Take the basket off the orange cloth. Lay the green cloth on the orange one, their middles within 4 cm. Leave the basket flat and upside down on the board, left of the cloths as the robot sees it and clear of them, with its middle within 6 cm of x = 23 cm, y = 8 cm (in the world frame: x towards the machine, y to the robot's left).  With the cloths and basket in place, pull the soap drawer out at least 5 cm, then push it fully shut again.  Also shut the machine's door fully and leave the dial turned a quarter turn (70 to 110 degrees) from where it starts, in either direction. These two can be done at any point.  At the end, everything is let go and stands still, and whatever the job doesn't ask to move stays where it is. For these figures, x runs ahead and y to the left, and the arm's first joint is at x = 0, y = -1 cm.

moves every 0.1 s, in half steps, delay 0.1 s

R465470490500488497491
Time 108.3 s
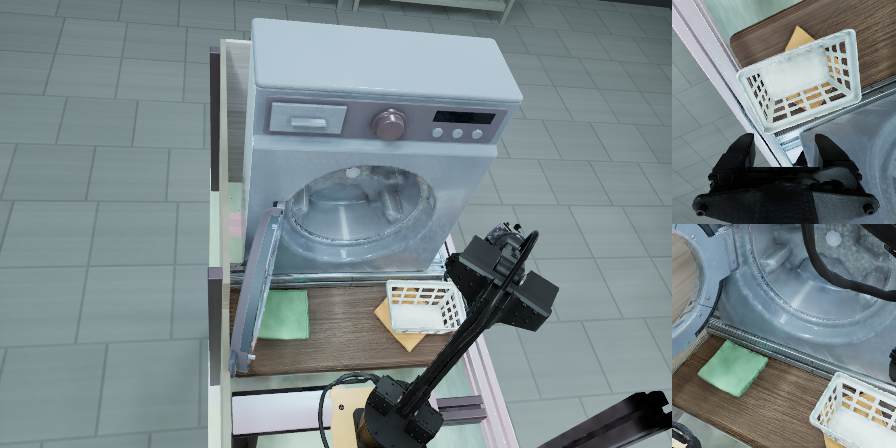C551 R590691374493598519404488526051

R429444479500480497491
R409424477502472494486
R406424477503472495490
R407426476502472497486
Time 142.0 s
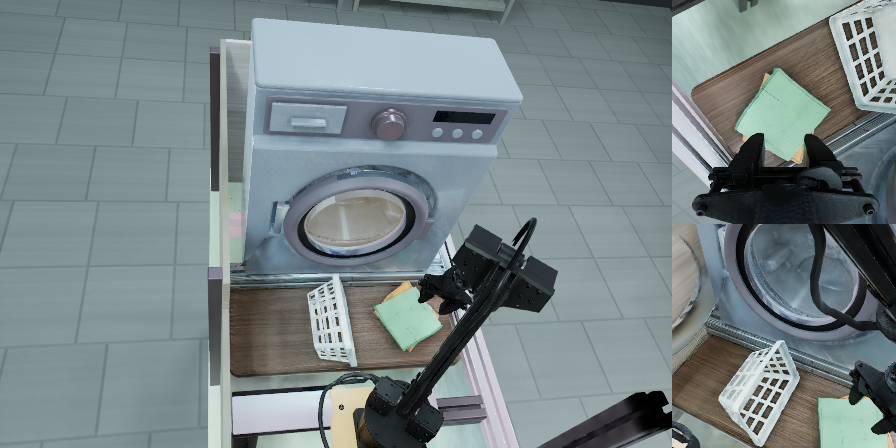C551 R579703366478597506409477534033

R465484477490532507500
R466486476491534506500
R466488476491534506500
R466490476491534506500
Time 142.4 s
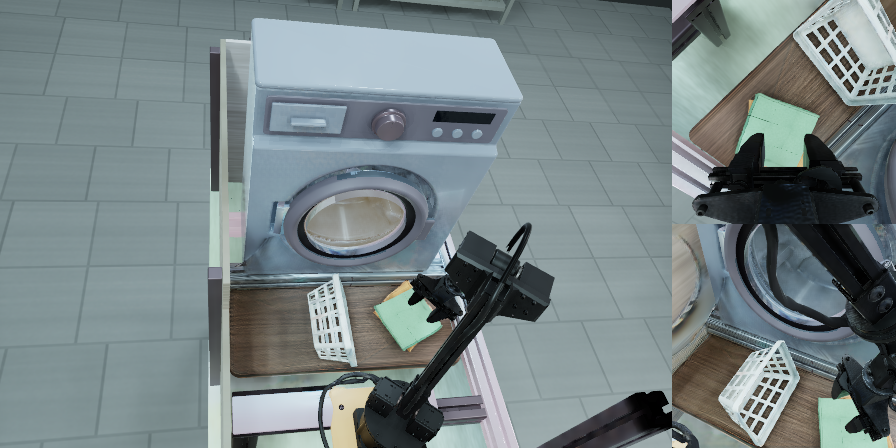C551 R573702362475597505422477558033

R466492476491534506500
R465494477492534504500
R466498476489534505500
R464500475489532505500
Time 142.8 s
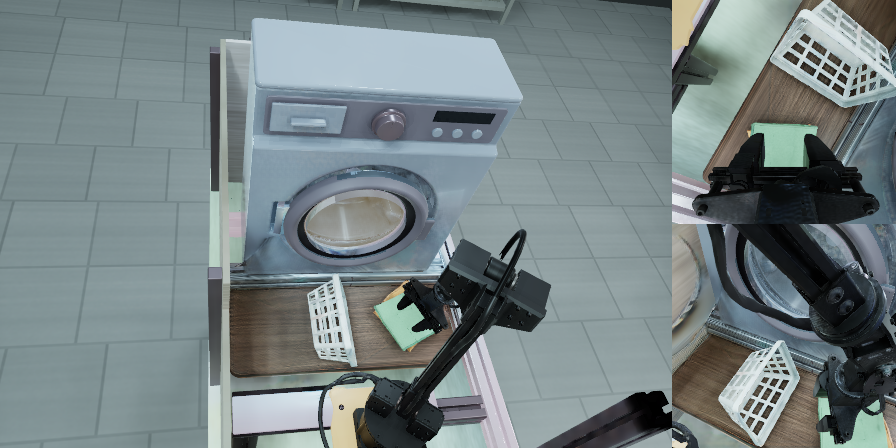C551 R567701357472596505441479578033

R464502475491532506500
R462502473491534506500
R465504473491534506500
R465504473492534504500
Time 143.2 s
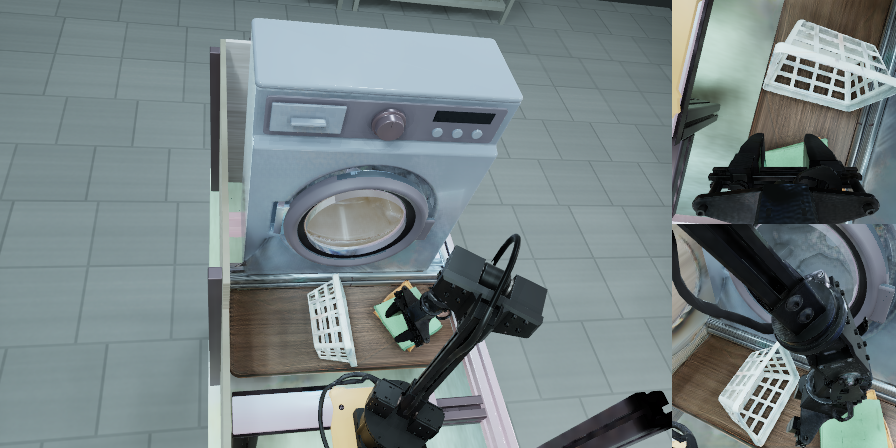C551 R561703353470595505464484592033

R464506472489534505500
R464506475491532506500
R476504483495518504500
R482508487497510500500
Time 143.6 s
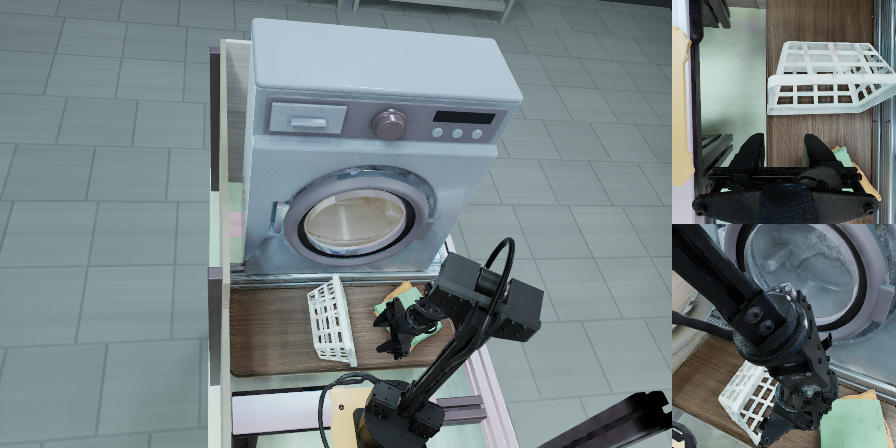C551 R555705348468595506488489599033

R484512491499510502500
R484514488496510502500
R485512490496508502500
R485510490496504502500
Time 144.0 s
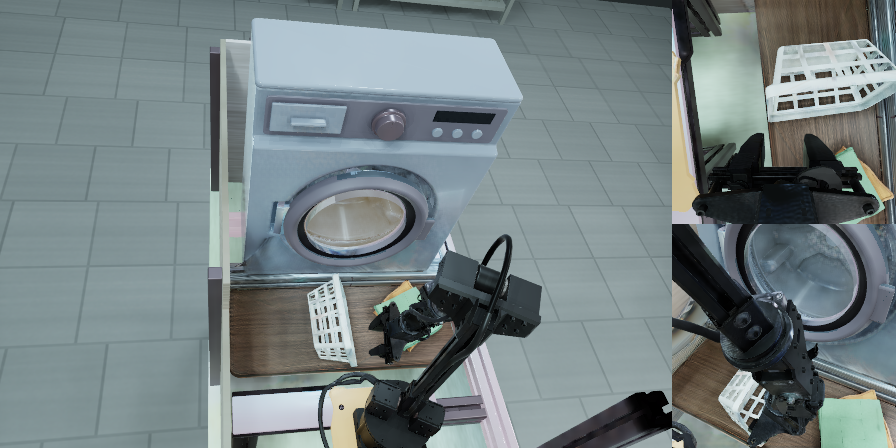C551 R553707347469594509498489599033

R486510492498504503500
R486510492498504503500
R486510488496504502500
R490504490
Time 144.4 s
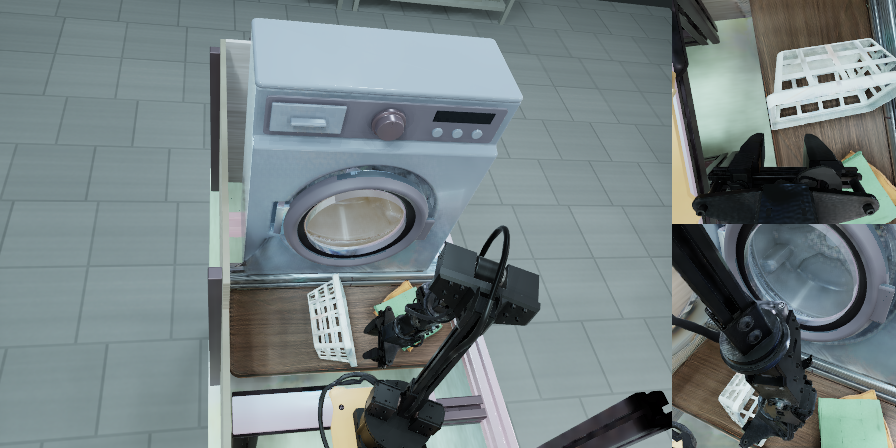C551 R551709346468594510503491600033

R492500494
R497498498
R497498498
R497498498
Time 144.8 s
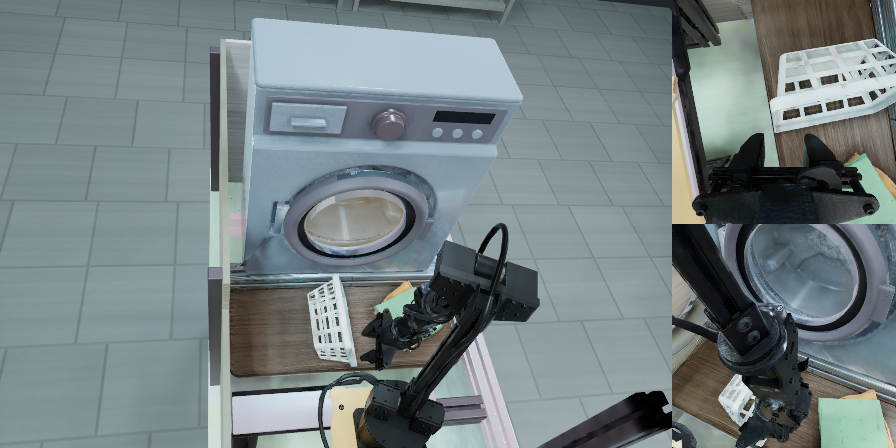C551 R550710346468594509503492600033

R497498498
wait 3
R488510499
R481520499498502499500
R485520497
R486516495
R490514497
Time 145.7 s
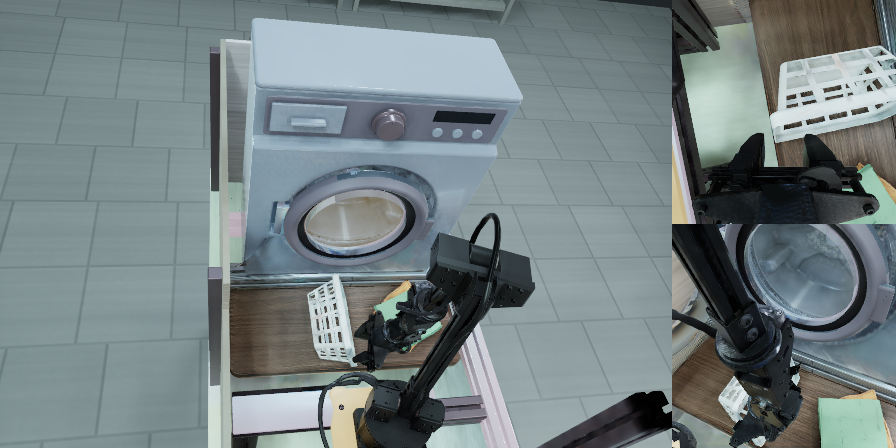C551 R547712346467594509504492600033

R491514496
R491512496
R491510496
R491512496
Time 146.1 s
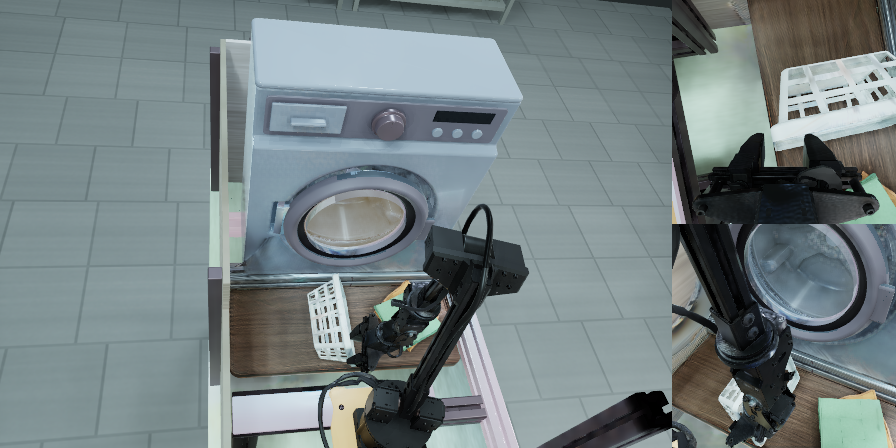C551 R545714346467594509504491600033

R493510500
R497506498496498499467
R500502500498500499467
R502502501500500500480
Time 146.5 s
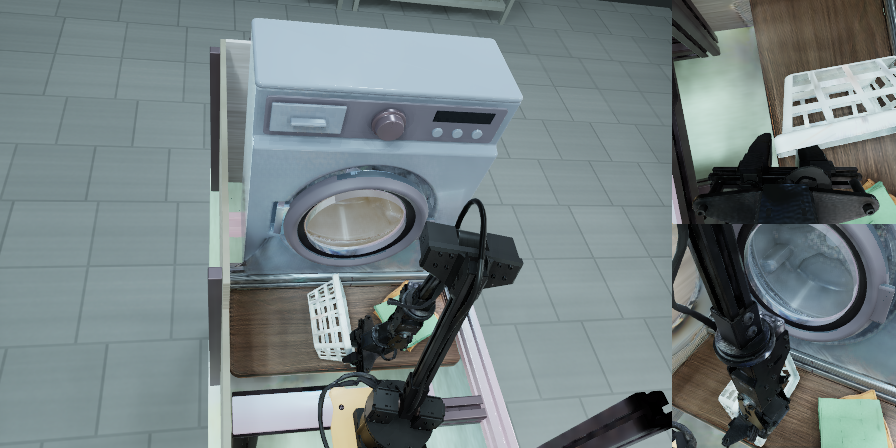C551 R544716345467594508504493600014

R502502501500500500494
R500502503501500498494
R500502500498500499494
hold
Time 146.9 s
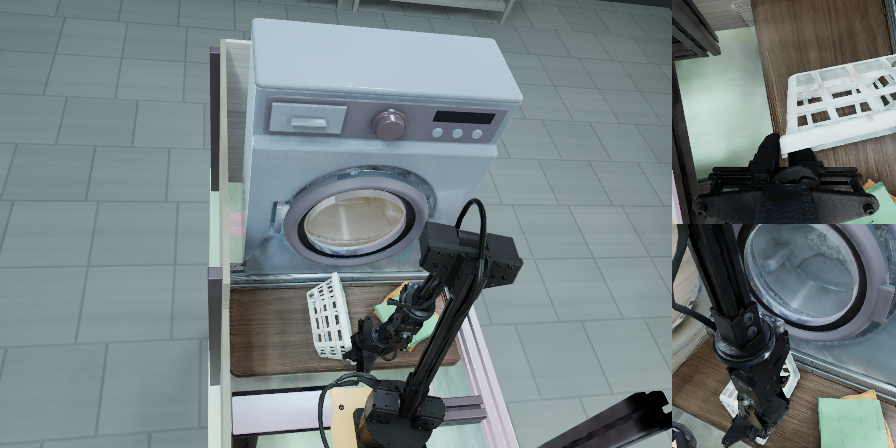C551 R544716345467594508504493600007

hold
hold
hold
R498490499498500516494
R497480500497500532494
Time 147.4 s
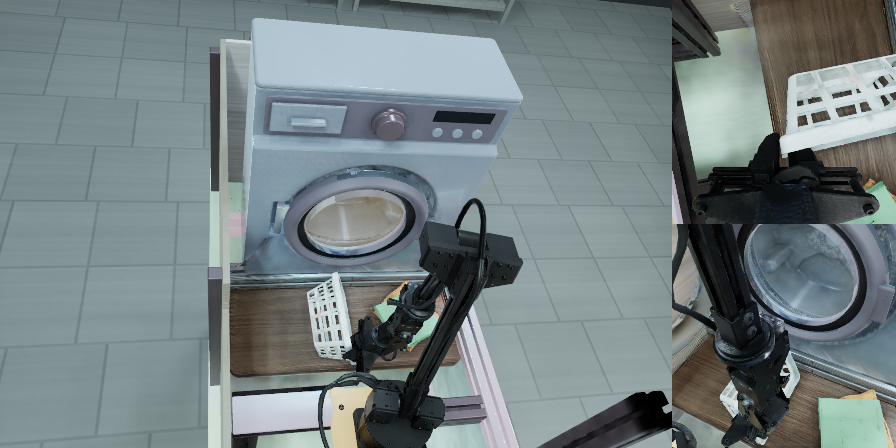C551 R543716345466594507503493600007

R492482501497504542494
R487486508497508542494
R479492502494506543494
R476494503496504541494
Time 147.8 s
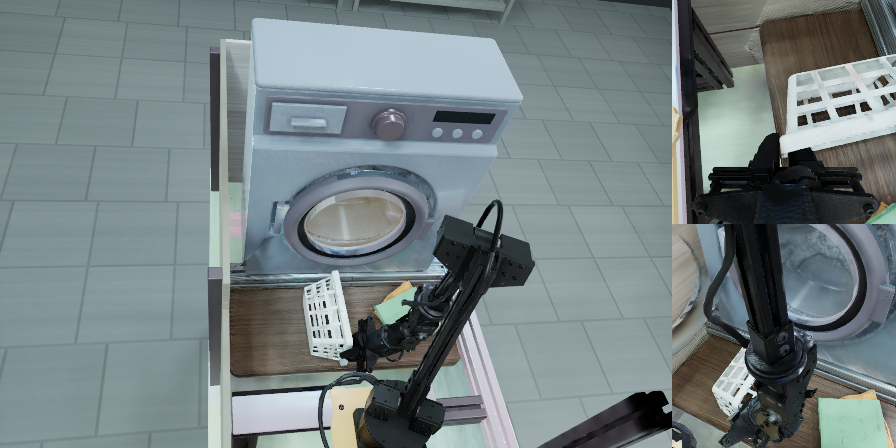C551 R541713344443582503504499600007

R474496502496504541494
R473496500496504541494
R472498502494502543494
R472500502494504543494
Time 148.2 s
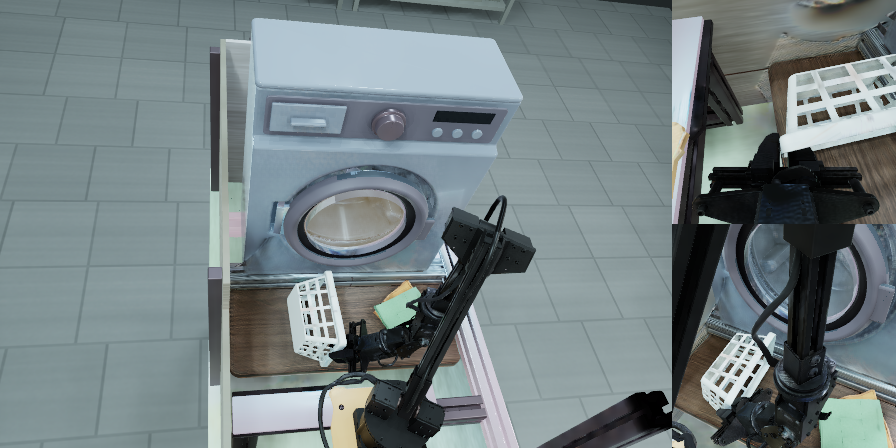C551 R535713343422563499502505600007

R472504502496504541494
R472506502494504543494
R476508503494504543494
R482510505496504541494
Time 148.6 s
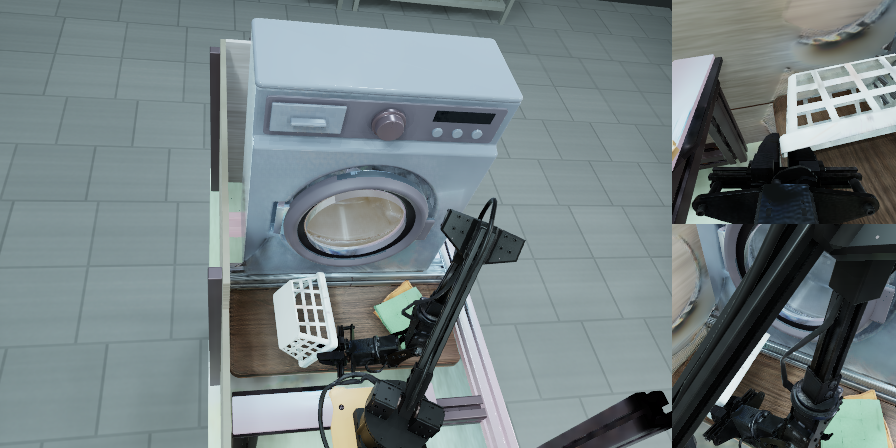C551 R529715343407537497501510599007

R492512504496502541494
R501516506497502542494
R502510504498502528514
R504502505500504510514
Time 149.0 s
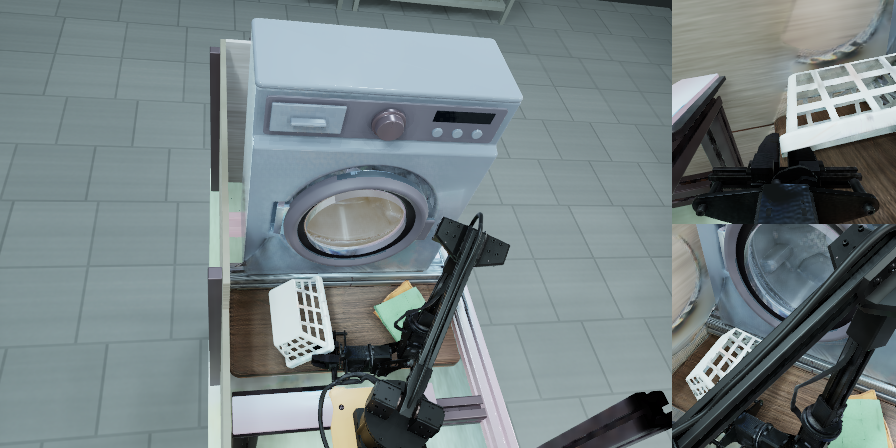C551 R527718343401511497498515599008

R504496505502502501511
R504496505
R504494505
R504494505
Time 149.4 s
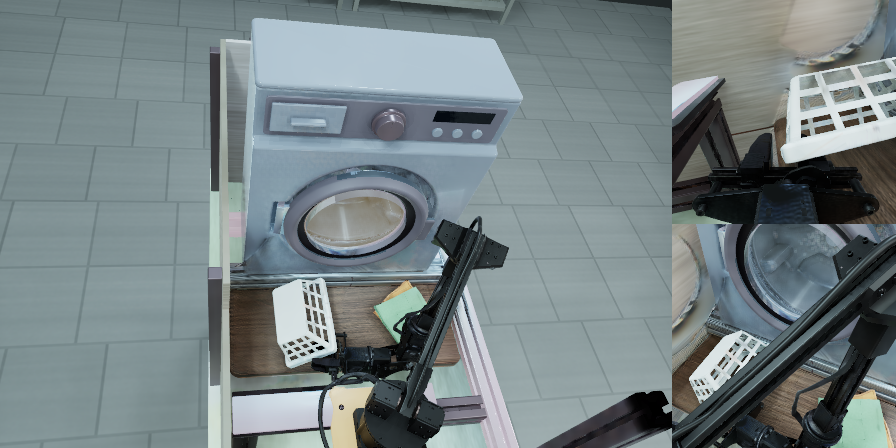C551 R527718343400509497499515599019

R502496504
R512506504503502492500
R522514503503500482500
R528520505505500476500
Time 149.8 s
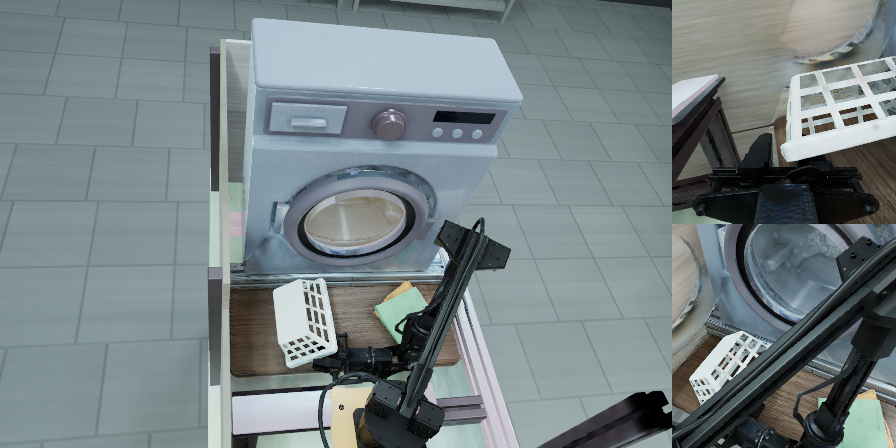C551 R528719343401512497499514599019

R530518506506502475500
R530516506504502473500
R531514508503502475500
R530510506502502480500
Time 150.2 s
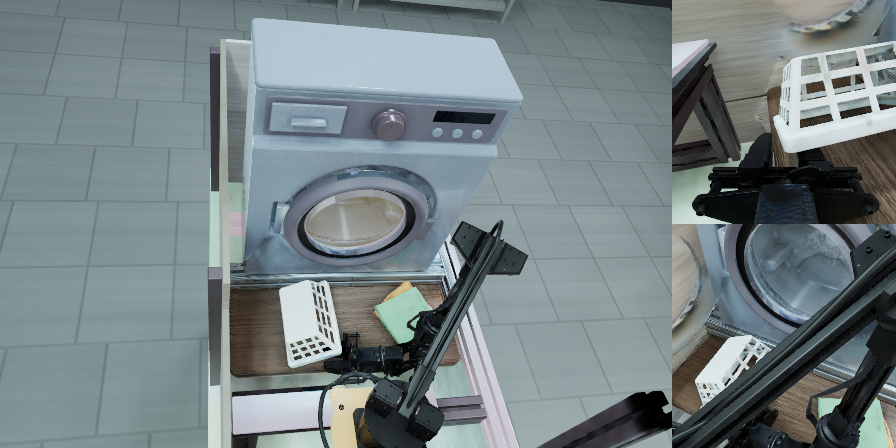C551 R534723345405530498501509600019

R531508505502502480500
R534504504502502484500
R535500505502502487500
R539486508503502482500
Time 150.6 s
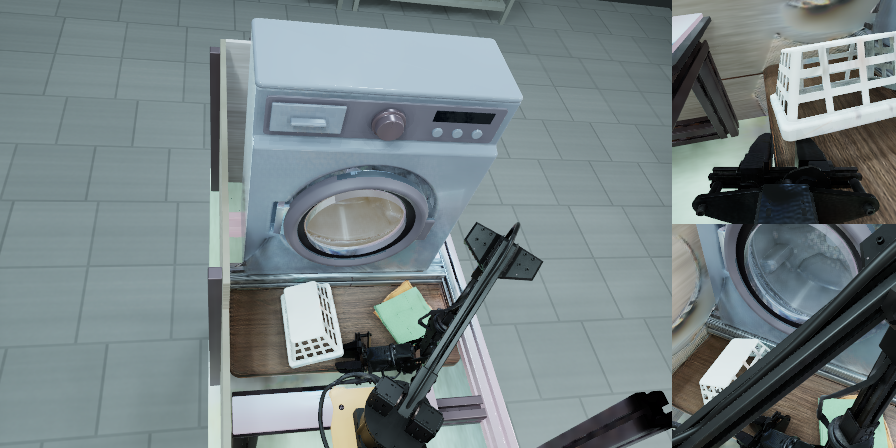C551 R541725345409541499502508600019

R542472510503502478500
R531452508503502478500
R518440503503502478500
R506460502505500486500
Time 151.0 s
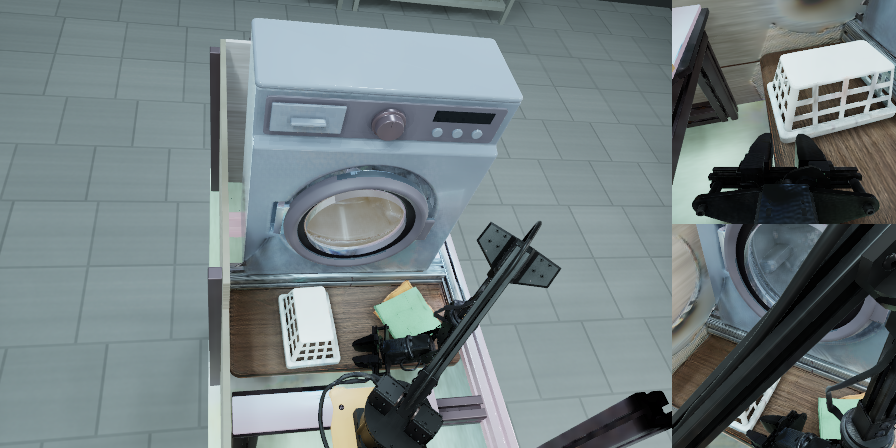C551 R547718347415553500504506600019

R502486501
hold
hold
R496488502509490491500
R494476505519480484500
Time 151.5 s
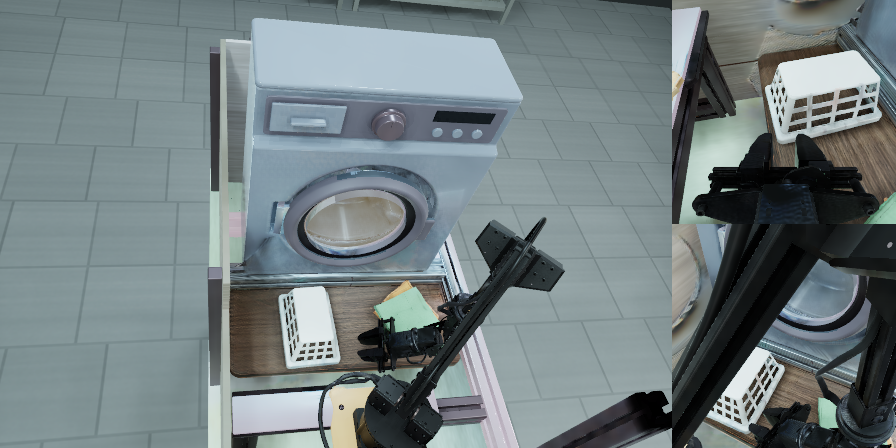C551 R548715347418558502504503600019

R491470509525474478507
R491470509526474477507
R490468507525472478508
R490468510525472478505
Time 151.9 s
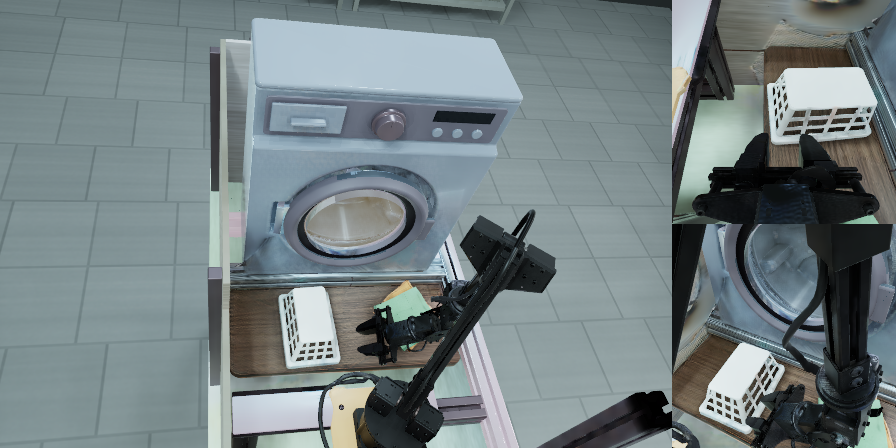C551 R547709349427568500489489599026

R492470511528474478506
R492470511528474478500
R491468509525474478506
R491468509525474478500
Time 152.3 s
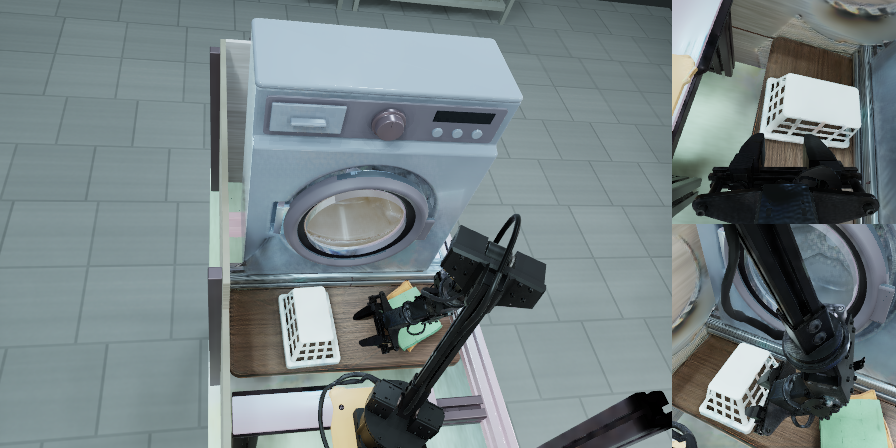C551 R546703351438578501470475592034

R490468510527474480505
R490468510527476480500
R491468509525476478505
R491468509525476478500
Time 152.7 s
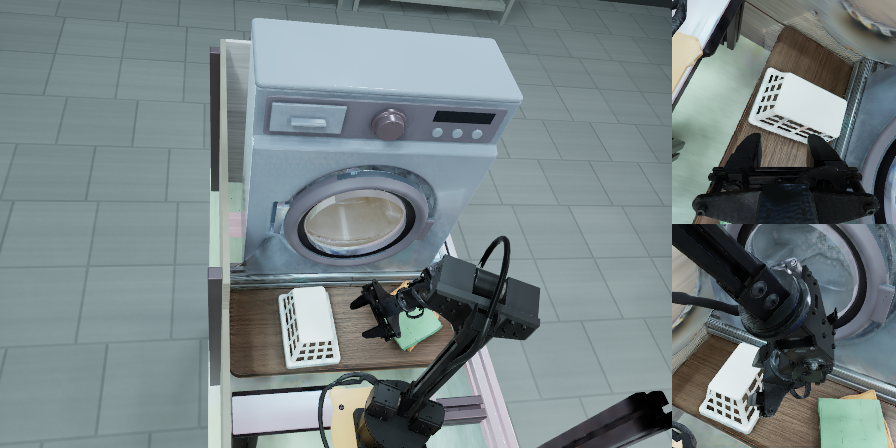C551 R545697353450586506450466579040

R492466511528474478505
R492464511528476478500
R492464511527476480500
R494462513528476481500
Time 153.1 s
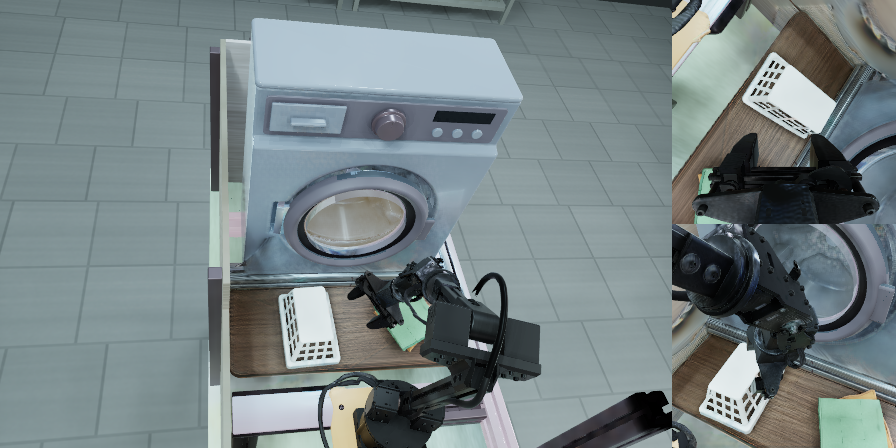C551 R544691355462592514432463563045

R495462514528478481500
R492460514528478481500
R494458515528476481505
R494456515529476479505
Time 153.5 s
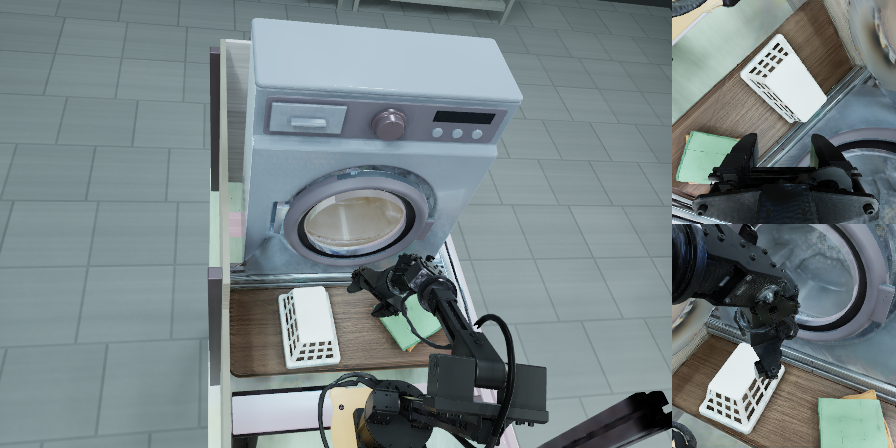C551 R544684356472593524418464545046

R496456517531478480500
R493454517530478482500
R496454517530478482500
R496452517530478482500
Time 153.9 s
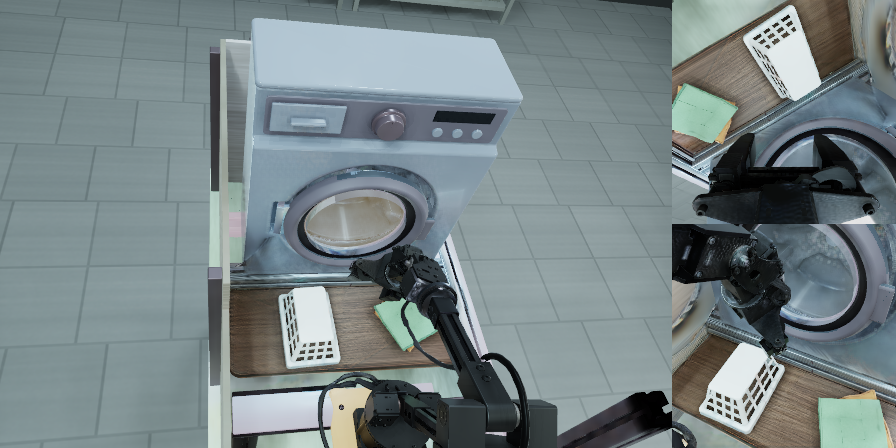C551 R544677359481590538408470525049

R497454515531478480500
R497452515533478481500
R495452514532478483500
R497448515532478483500
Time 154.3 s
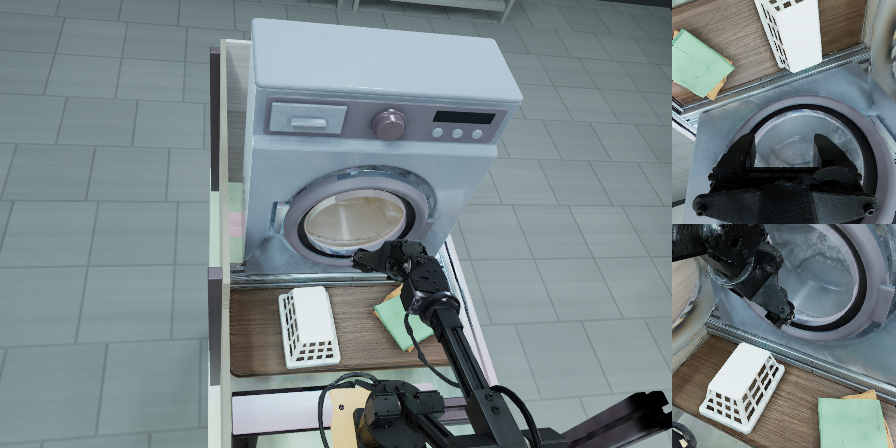C551 R544668362487583554402480507049

R496446517532480483500
R496444517535482485500
R495440518538484488500
R496438519540486489500
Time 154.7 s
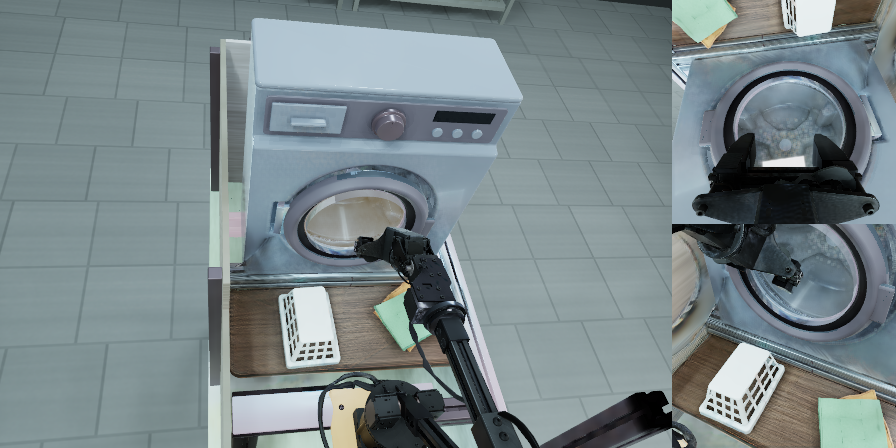C551 R544659365488571569401492491049

R495434518540488492500
R495432518540492496500
R493430520542496500500
R493430520541498504500
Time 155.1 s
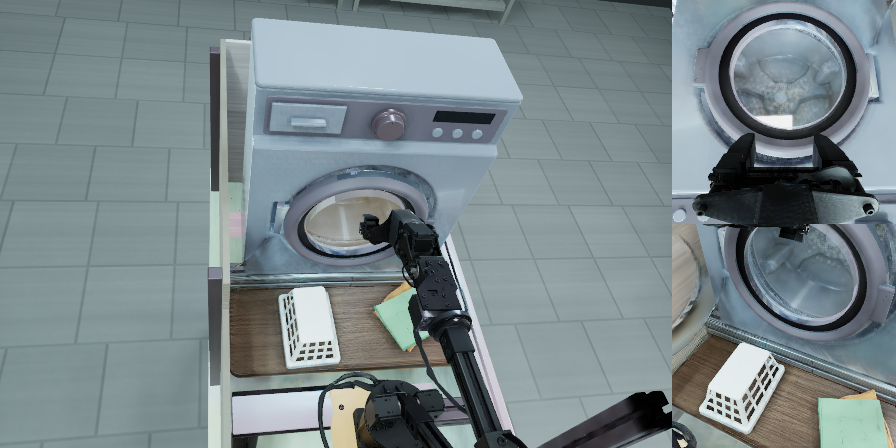C551 R543647369487550585401501484049

R492430519540498506500
R493430517540498509500
R493430517540498509500
R495434518539498508500
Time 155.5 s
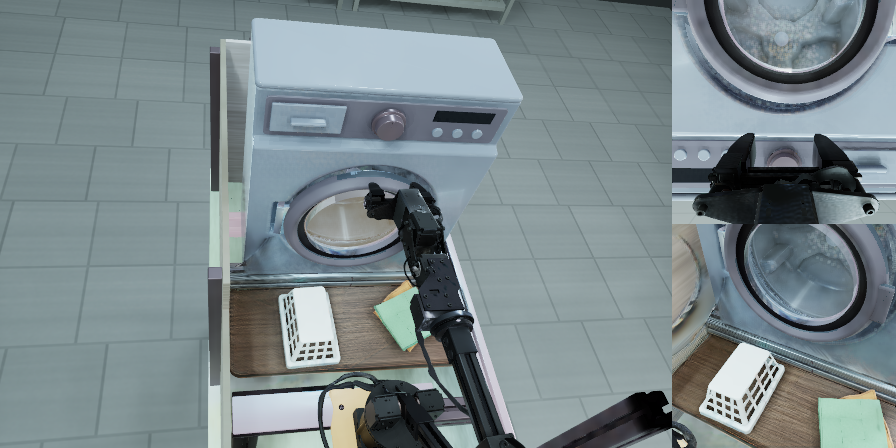C551 R543633373485524596401502484049

R493454524525498506500
R492474526514498505500
R492488526506498502500
R495492521506498502500
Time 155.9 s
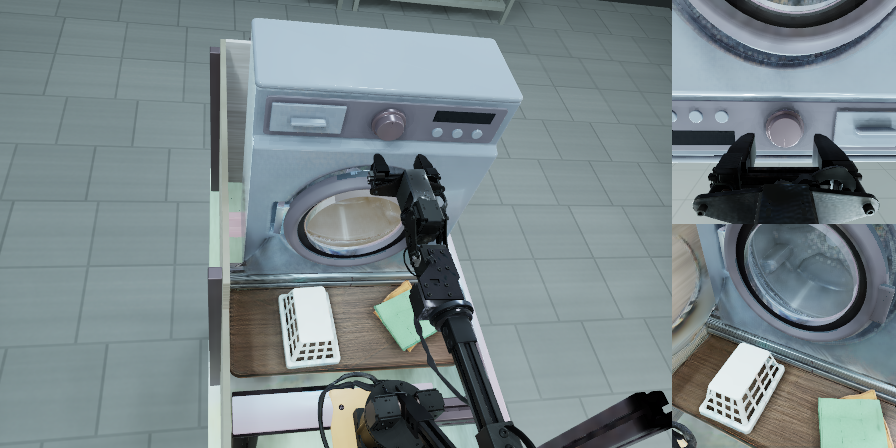C551 R542624377484505599401502484049

R496490517505498503500
R497492515503498502500
R497492515
R497492515504498501500
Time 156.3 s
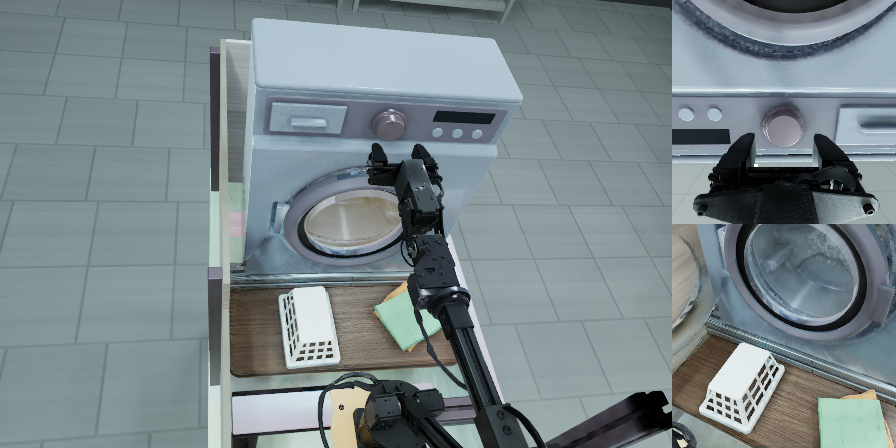C551 R541623380484502599401502484049

R497492515
R499496509
R500496503
R502496501
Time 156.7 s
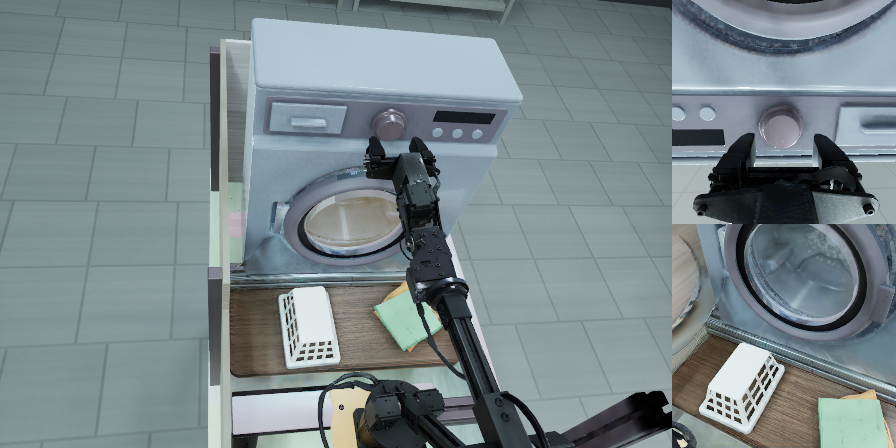C551 R540622382482501598402502482049

hold
hold
hold
hold
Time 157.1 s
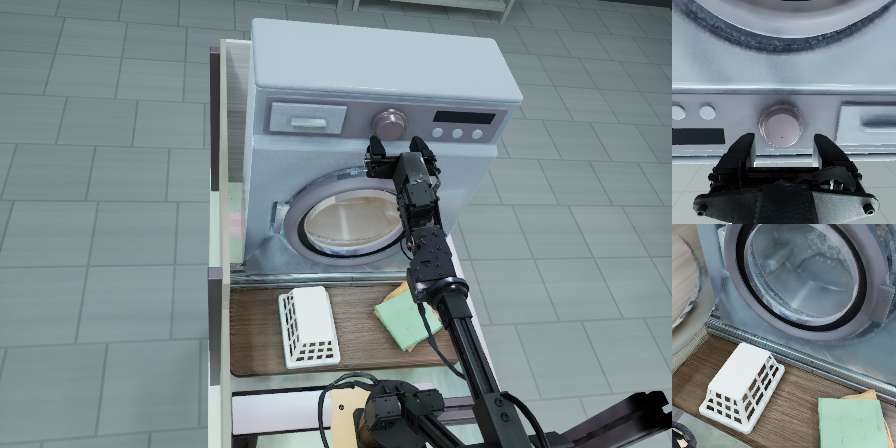C551 R540621382482501598402502482049

hold
hold
hold
R499502509
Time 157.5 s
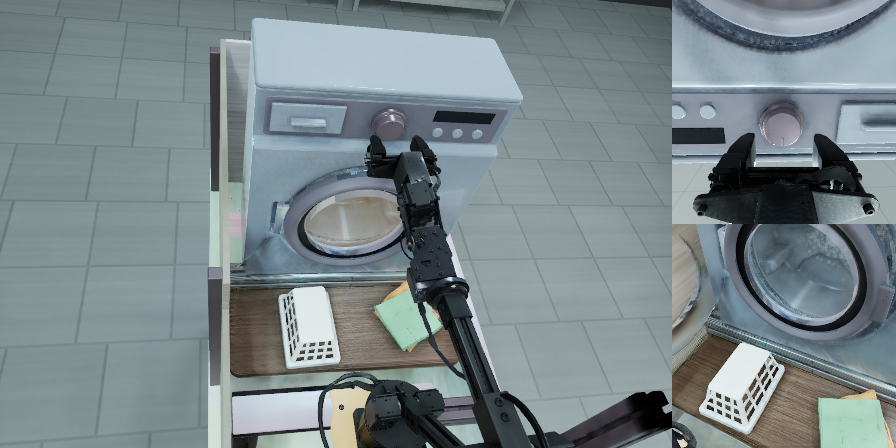C551 R540621382483500598402502483049

R497502515
R497502515
R497500510
R499500512
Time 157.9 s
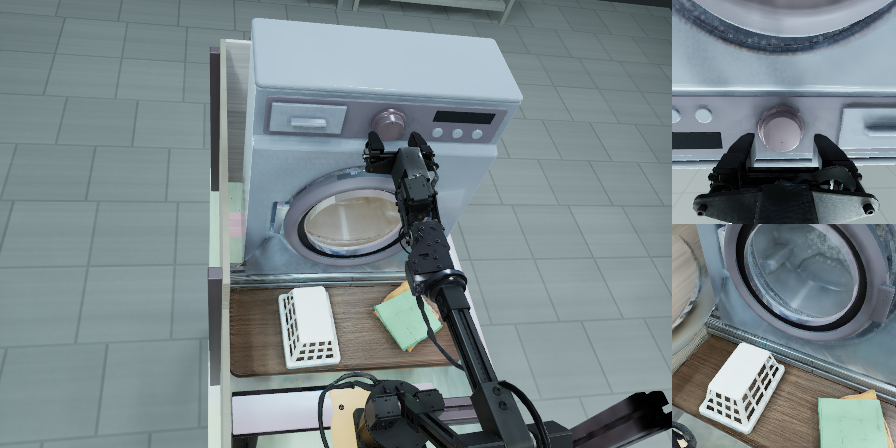C551 R540622384482501598402502482049

R500500514
R498500513
R498500506502500501495
R499498502502500501495
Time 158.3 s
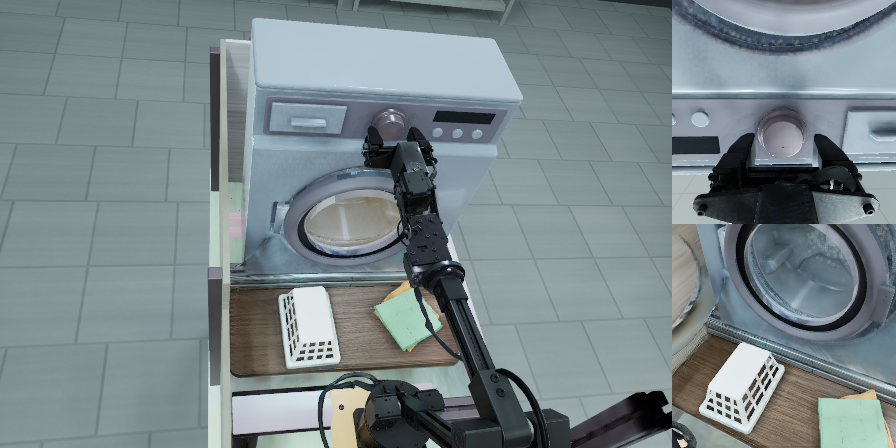C551 R540621386482501598402502482049

R498500499502500501494
R500504500500500500494
R498504499500500500494
R498502499500500500494
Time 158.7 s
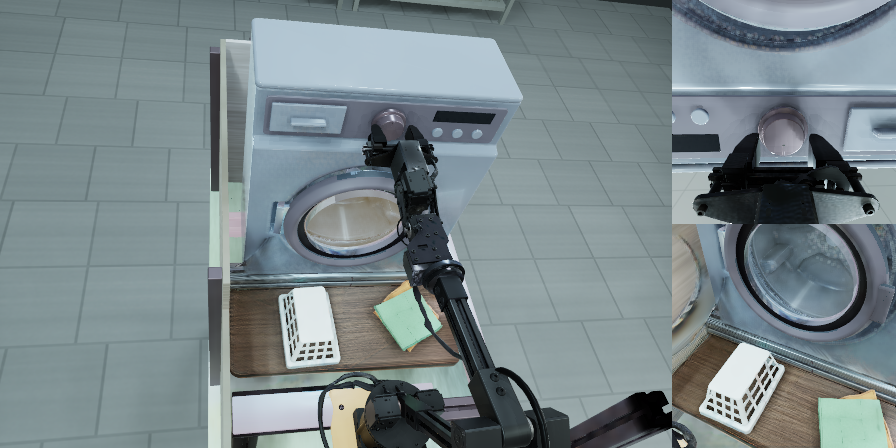C551 R540621386483499599401502483041

R497500500500500500494
R500500500500500500495
R500500500500500500495
R500502500492500536507
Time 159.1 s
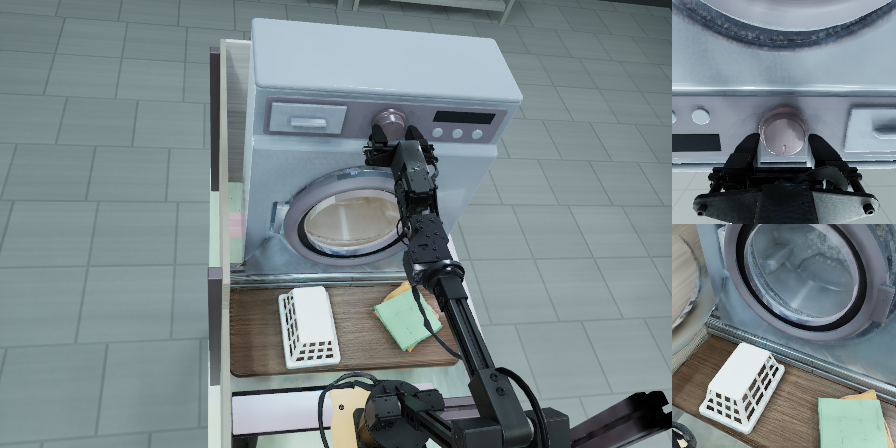C551 R540621386483499599401502483040

R500500500486500571500
R500500500486500583500
R500502500484498582500
R497502500484498582500
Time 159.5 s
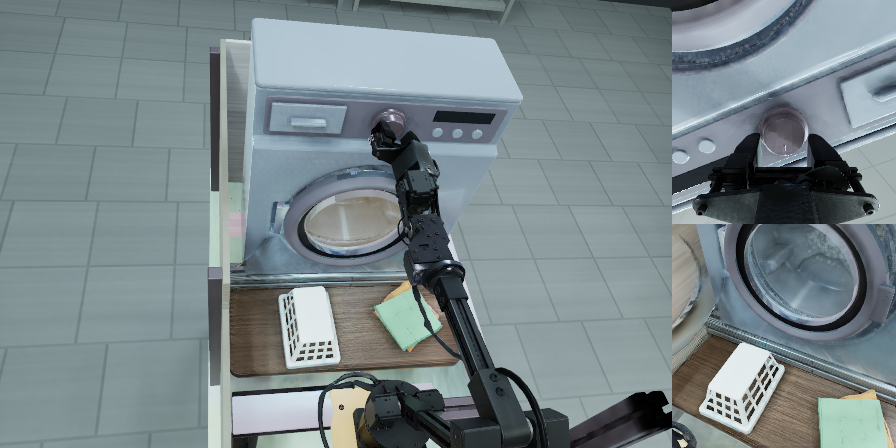C551 R541621386484500599413453485040

R497500500486498578500
R496502499486498583500
R496500499486498583500
R494498498487498581500
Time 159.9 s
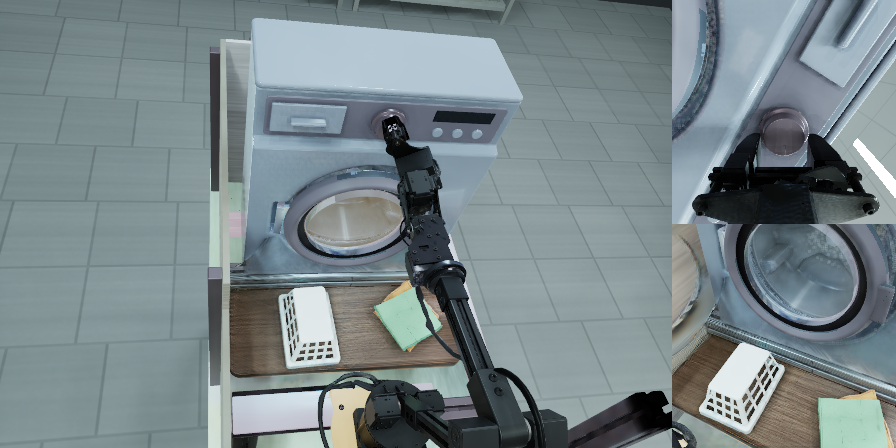C551 R541622387484500599457410493040

R494498498485498580500
R493496500492496546500
R493496500499498512500
R493494500
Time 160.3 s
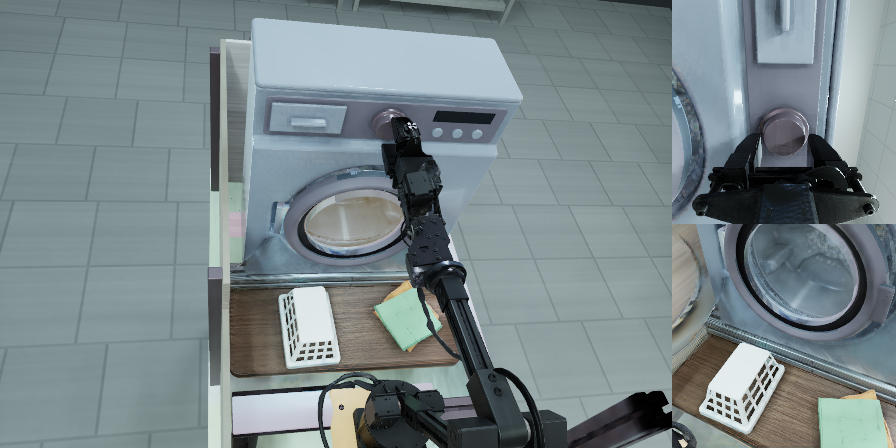C551 R541622387483501599499400501039

R493496500
R493496500
R493494500
R496496499
R496496499
R496498499501498498514
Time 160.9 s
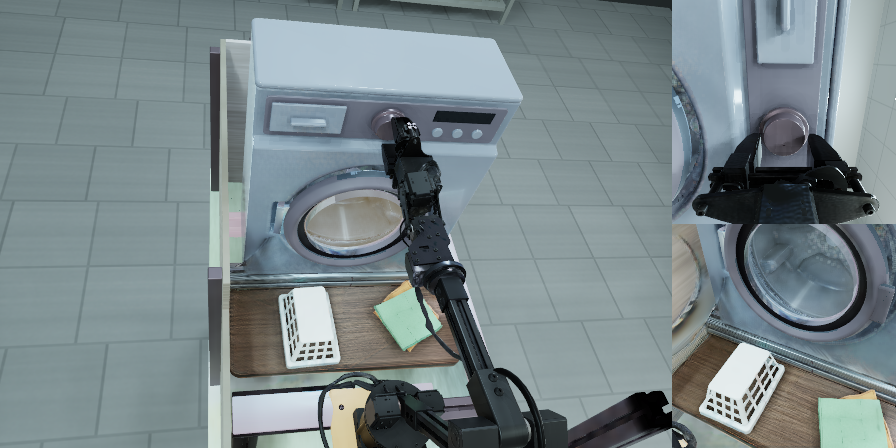C551 R541622387484501599498400500039

R496498499501498498511
R498498499500498500508
R507502500
R507502500
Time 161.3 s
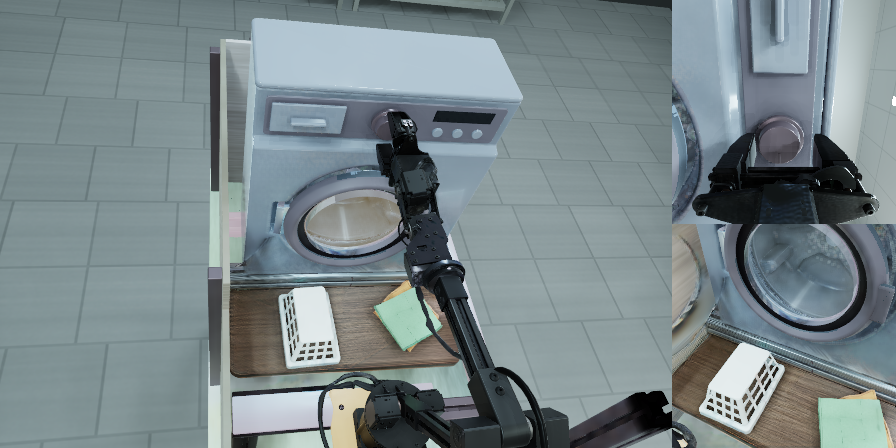C551 R539621386480499598499400499050

R504502501
R505502476513504502500
R503500451528506505500
R473504452519504504493
